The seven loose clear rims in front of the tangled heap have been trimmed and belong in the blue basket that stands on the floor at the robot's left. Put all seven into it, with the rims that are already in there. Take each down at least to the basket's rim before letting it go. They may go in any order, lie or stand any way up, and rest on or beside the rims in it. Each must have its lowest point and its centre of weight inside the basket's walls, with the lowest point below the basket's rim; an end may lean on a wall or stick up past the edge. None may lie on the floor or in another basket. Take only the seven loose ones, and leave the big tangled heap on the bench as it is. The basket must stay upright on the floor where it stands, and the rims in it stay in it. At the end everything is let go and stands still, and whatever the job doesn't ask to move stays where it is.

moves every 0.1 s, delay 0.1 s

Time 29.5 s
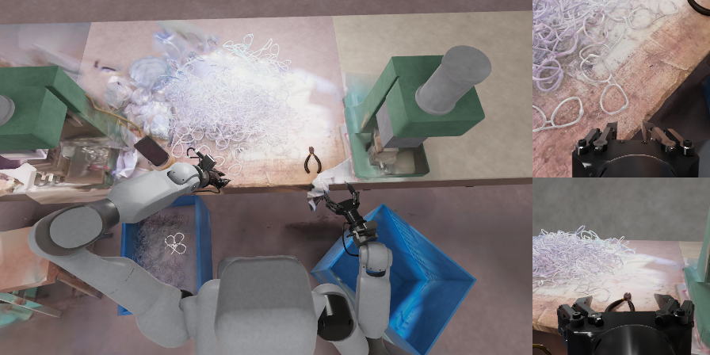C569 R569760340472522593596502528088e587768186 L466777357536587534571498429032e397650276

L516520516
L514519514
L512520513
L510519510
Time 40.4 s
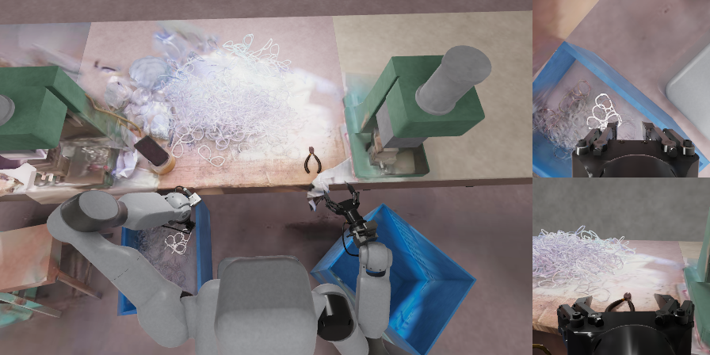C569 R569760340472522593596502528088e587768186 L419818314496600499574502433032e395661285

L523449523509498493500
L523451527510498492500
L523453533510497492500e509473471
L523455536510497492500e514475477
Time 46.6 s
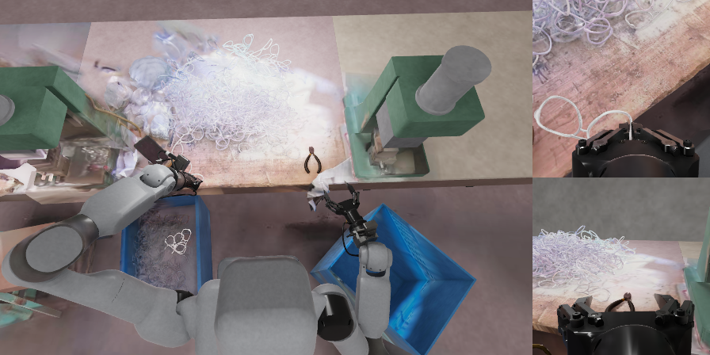C569 R569760340472522593596502528088e587768186 L438773349526591532582497442003e392644261

L491498465494500503498
L490500466495500503498
L490502467495500503498e514485486
L490503465494500503498e518484488
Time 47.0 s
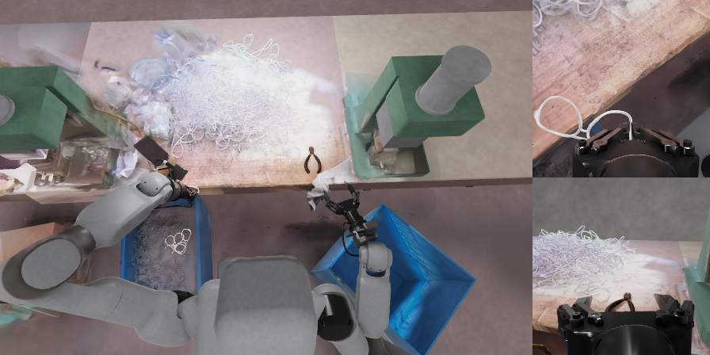C569 R569760340472522593596502528088e587768186 L435773336522594525582496442003e396638254

L488504467494500503498
L488508468494500503498
L487512468494500503498e511492497
L488513469494500503498e513492500
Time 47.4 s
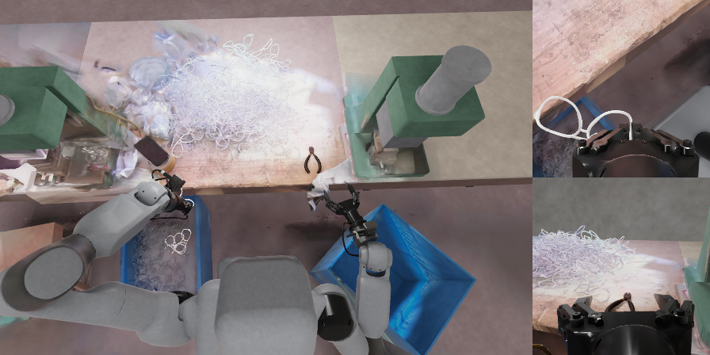C569 R569760340472522593596502528088e587768186 L430776323518597517582495442003e400634250

L486517472494499503498
L486521475494500503498
L486523476494500503498
L487526479494500502498
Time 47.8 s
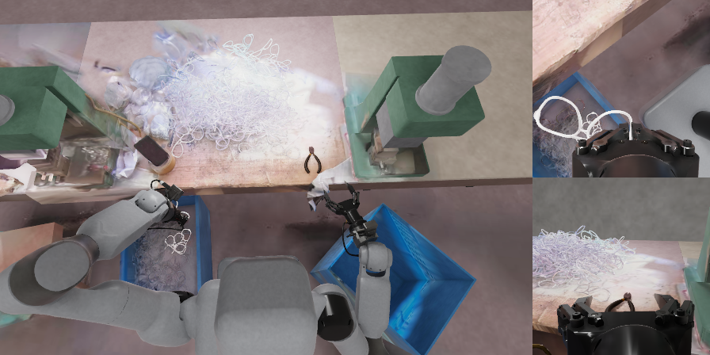C569 R569760340472522593596502528088e587768186 L424783312513599509582495442003e402634253

L486529482493500502498e501509527
L486528484493499503498e502510529
L485529487494500504498
L486532488494500503498
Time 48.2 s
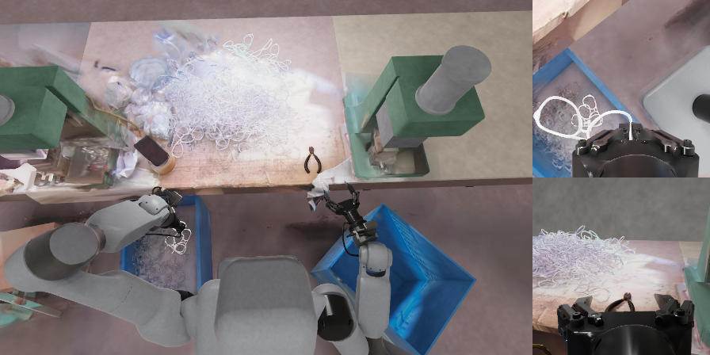C569 R569760340472522593596502528088e587768186 L418794305509600500582493443003e402638262

L487531489494500502498
L487531491494500503498
L487532493494500503498
L488532493494500503498
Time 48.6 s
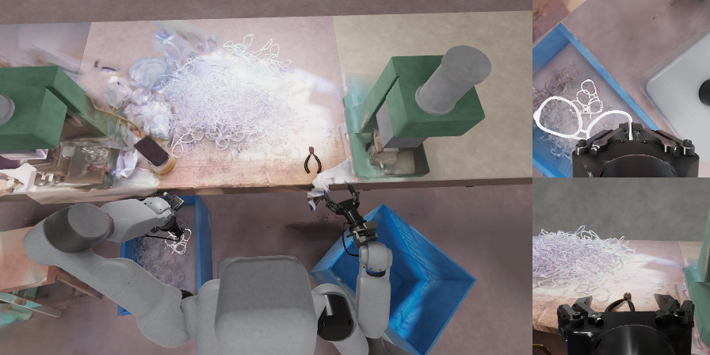C569 R569760340472522593596502528088e587768186 L413807301504600492582492443003e401646274

L487532495496500502498
L487533495497500502498
L487532494497500502498
L488532494e484531513
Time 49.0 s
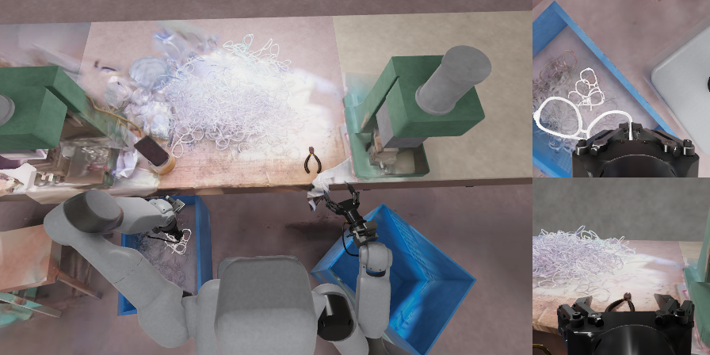C569 R569760340472522593596502528088e587768186 L408820298501599486582492444003e399657285

L487534495e479533507
L489532495
L489532496
L487533496
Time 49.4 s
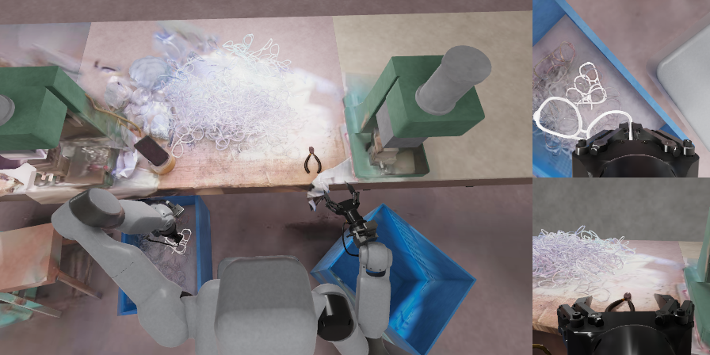C569 R569760340472522593596502528088e587768186 L403833296500599485582491443003e393669289

L487532494e482532501
L487532494e480533498
L488534495
L488532496
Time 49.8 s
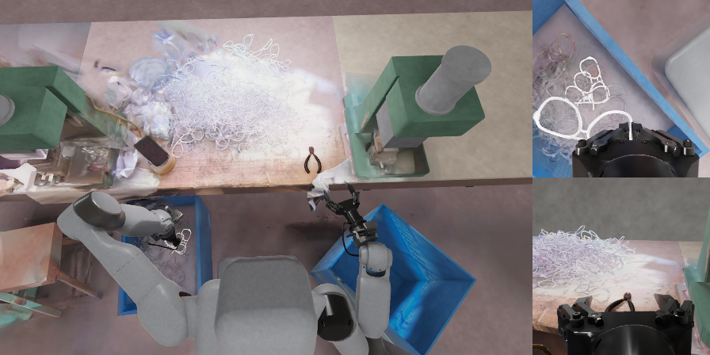C569 R569760340472522593596502528088e587768186 L398846294500599485582491443003e387681291

L487532494
L486533494e488533497
L486532493e488532495
L487532494
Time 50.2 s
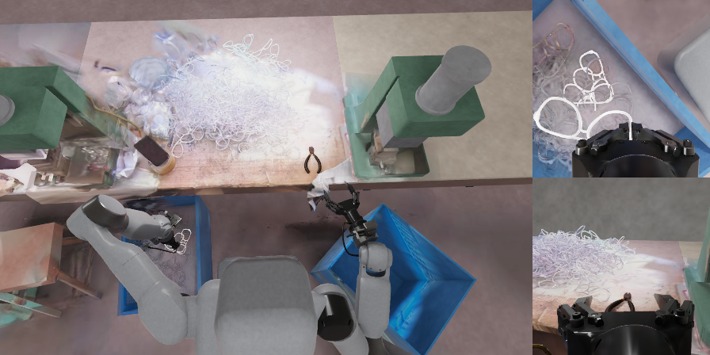C569 R569760340472522593596502528088e587768186 L393859292500599485582491443003e385694292

L487533494
L487532493
L487532492
L487532493e497532496
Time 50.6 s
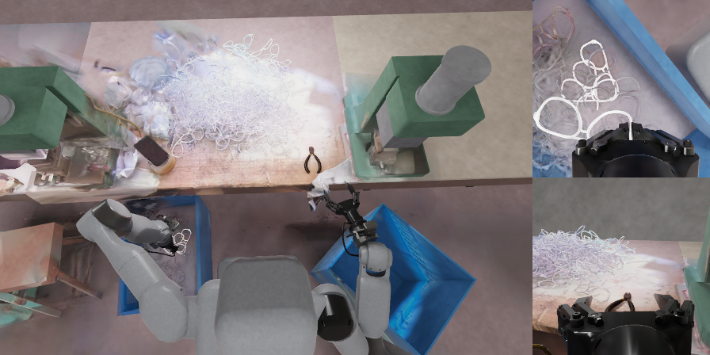C569 R569760340472522593596502528088e587768186 L388872290500599486582491444003e384706292

L487530492e496530494
L492519495
L494515496
L494515497
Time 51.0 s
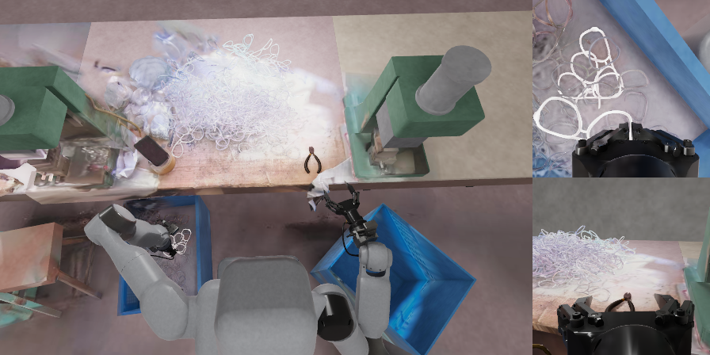C569 R569760340472522593596502528088e587768186 L383882287500599485582491444003e383716291

L493515496
L495513497
L496510498
L497508498
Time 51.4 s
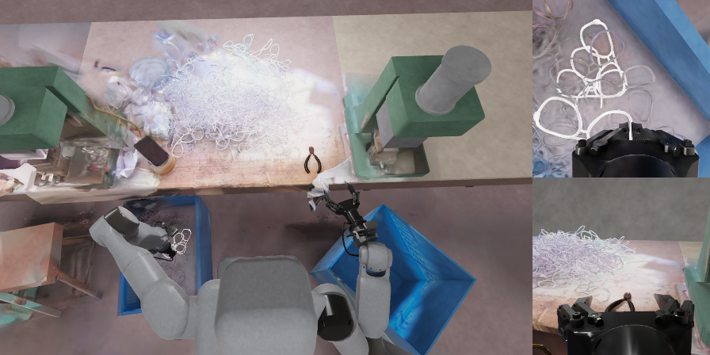C569 R569760340472522593596502528088e587768186 L381888286500599485582492444003e384721291

L497507499
L498507499
L498507499
L499505499
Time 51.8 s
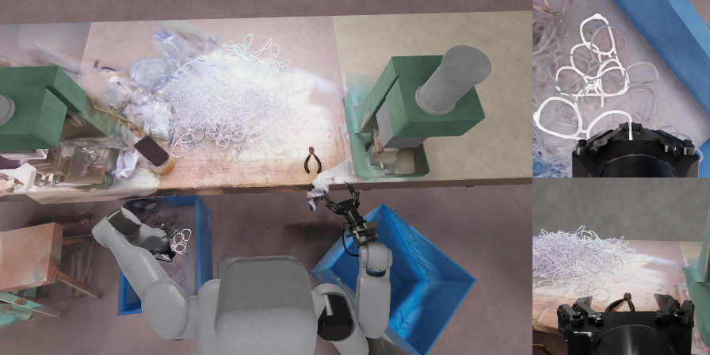C569 R569760340472522593596502528088e587768186 L380890285500599485582492444003e384723290

L500503500500500499530
L501503501500500499530
L501502501500500500523
L501501501500500500507
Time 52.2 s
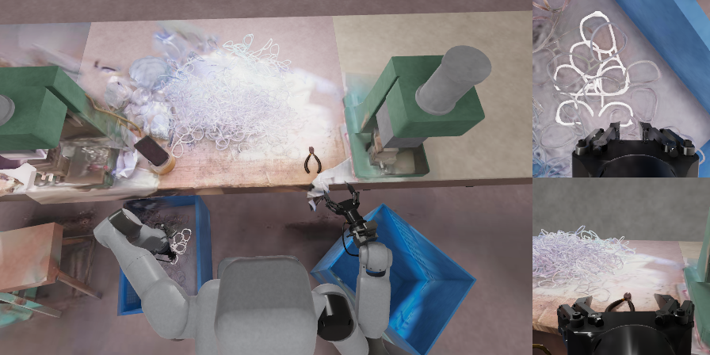C569 R569760340472522593596502528088e587768186 L379892285501599485582491444028e384725290

hold
hold
hold
hold
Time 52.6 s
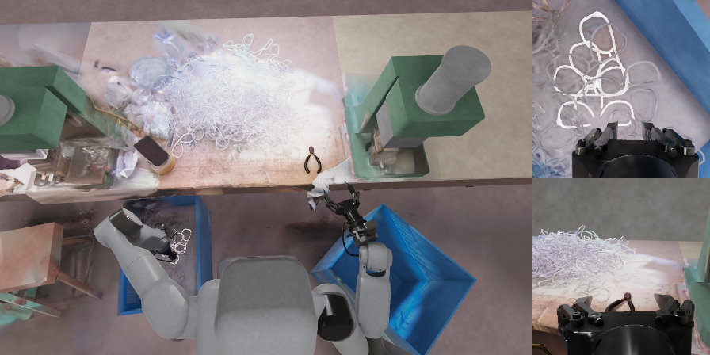C569 R569760340472522593596502528088e587768186 L379892285501599485582491443031e384725290

hold
L505486504
L508473507
L513457513
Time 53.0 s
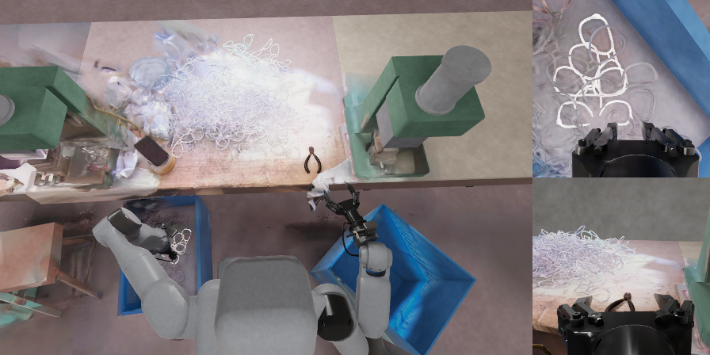C569 R569760340472522593596502528088e587768186 L381888286501599485582491444031e384721290

L516447513
L519442516e484449484
L519442515e485451480
L521444517
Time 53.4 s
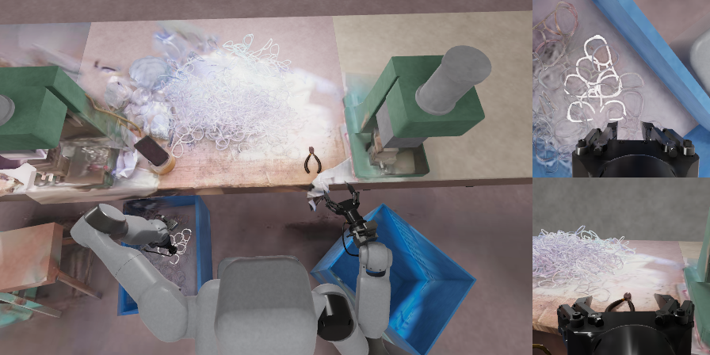C569 R569760340472522593596502528088e587768186 L386867290500599484582491444031e380702288

L520444518
L518444517
L519443518
L519444520e518450497
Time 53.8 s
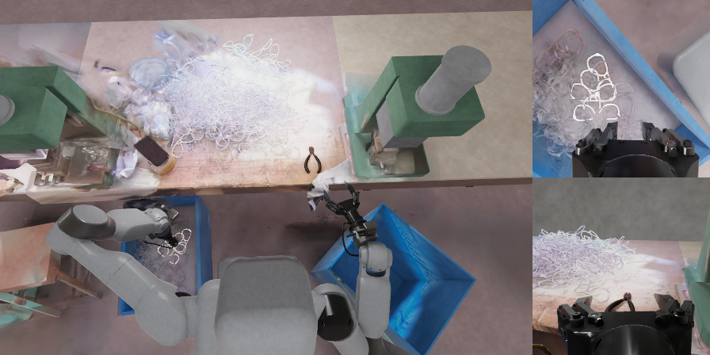C569 R569760340472522593596502528088e587768186 L394845297500599485582491444031e379684282

L518445521e526449501
L514445522
L514446522502501499500
L515447527505503497500
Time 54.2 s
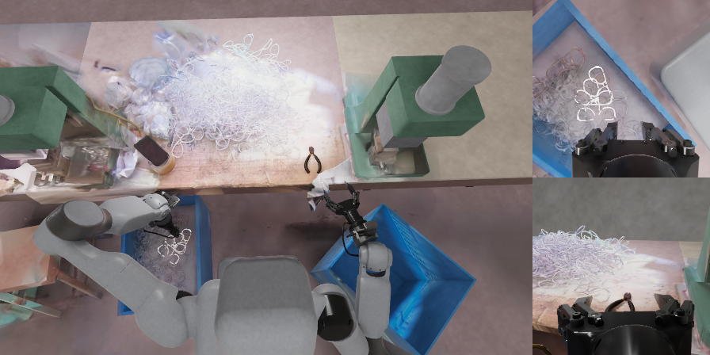C569 R569760340472522593596502528088e587768186 L401822305501599485582490444031e386665279

L515447528507505495500e523456482
L514448531508506495500e527457483
L509449532508506496500
L510452536508505495500
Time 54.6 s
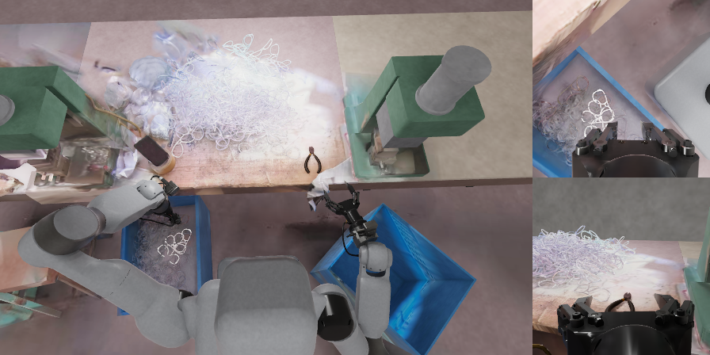C569 R569760340472522593596502528088e587768186 L409801316508599493577489437031e393650272

L509454540508505495500e515479486
L508457546508506495500e515484493
L504460548508506495500
L503470544507504495500
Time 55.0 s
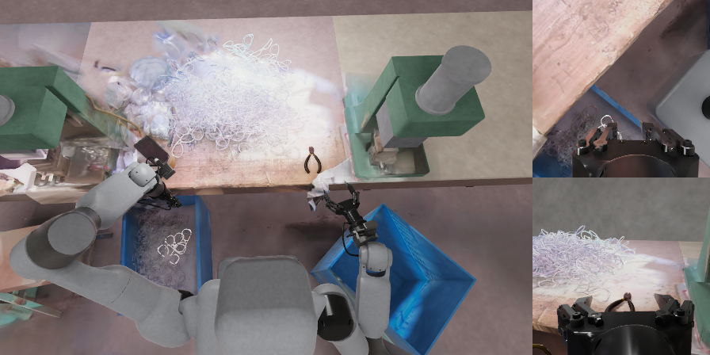C569 R569760340472522593596502528088e587768186 L414783332517599502571489430031e397643266

L501478538506503497500
L501483534505503497500
L500486535505503497500
L498489536505503497500
